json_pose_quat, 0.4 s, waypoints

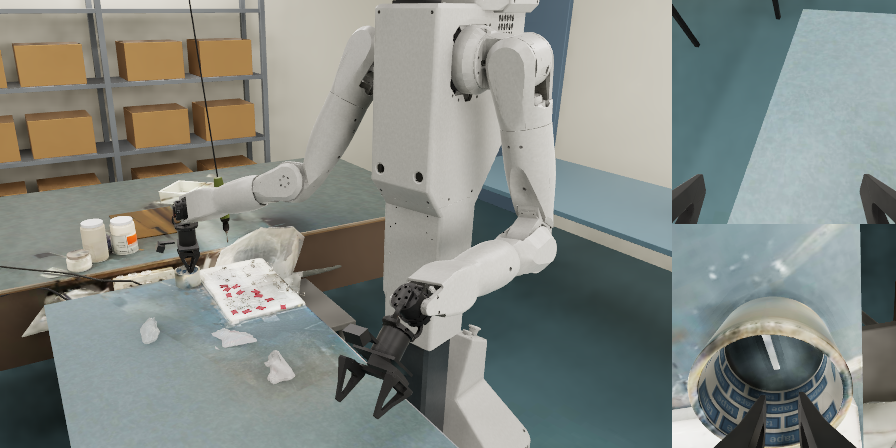R 286 -766 54, 1 -1 -100, -45 -89 0, 19. L 592 292 228, 79 8 -61, -3 -99 -17, 90. Base. Head -55 55. Camera 1241 876 882, -67 -66 -34, -70 71 0
{"right": {"position": [0.286, -0.766, 0.054], "rotation": [0.003, 0.973, -0.231, 0.004], "gripper": 0.019}, "left": {"position": [0.592, 0.292, 0.228], "rotation": [0.070, -0.895, 0.050, -0.439], "gripper": 0.090}, "base": [0.000, 0.000, 0.000], "head": [-0.961, 0.968]}

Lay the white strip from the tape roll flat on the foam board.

{"right": {"position": [0.303, -0.757, 0.032], "gripper": 0.020}}
